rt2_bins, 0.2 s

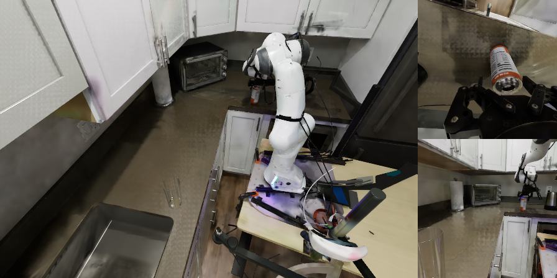R 263 -618 296, 14 -32 -94, 92 39 0, 88. Camera 97 784 1030, 27 -69 -67, -93 -37 0

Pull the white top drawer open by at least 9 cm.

0 128 127 158 127 128 128 0
